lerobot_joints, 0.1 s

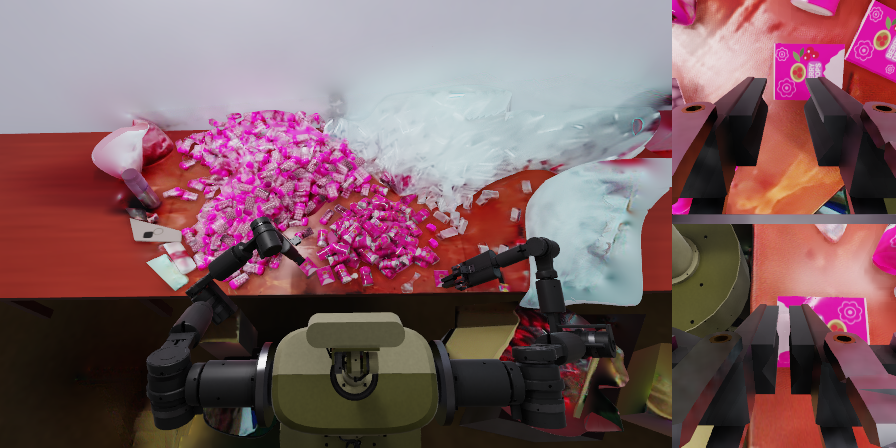R joints -72 42 88 -90 85 102 -78, 392 -358 32, 0 59 -81, 100 -1 -1, 6. L joints -132 -84 144 -101 -36 104 -17, 480 185 75, 18 -19 -97, -74 -68 0, 24. Camera -116 18 1269, 53 2 -85, 0 -100 -2
{"right_j1.pos": -72.3, "right_j2.pos": 42.2, "right_j3.pos": 88.3, "right_j4.pos": -89.8, "right_j5.pos": 85.0, "right_j6.pos": 102.5, "right_j7.pos": -78.4, "right_grip.pos": 8, "left_j1.pos": -132.0, "left_j2.pos": -84.3, "left_j3.pos": 143.7, "left_j4.pos": -101.1, "left_j5.pos": -36.4, "left_j6.pos": 103.7, "left_j7.pos": -16.7, "left_grip.pos": 31}

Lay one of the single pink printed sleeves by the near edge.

{"right_j1.pos": -72.3, "right_j2.pos": 42.2, "right_j3.pos": 88.4, "right_j4.pos": -89.8, "right_j5.pos": 85.0, "right_j6.pos": 102.5, "right_j7.pos": -78.4, "right_grip.pos": 59, "left_j1.pos": -131.6, "left_j2.pos": -84.3, "left_j3.pos": 144.1, "left_j4.pos": -99.1, "left_j5.pos": -35.9, "left_j6.pos": 101.7, "left_j7.pos": -16.1, "left_grip.pos": 32}
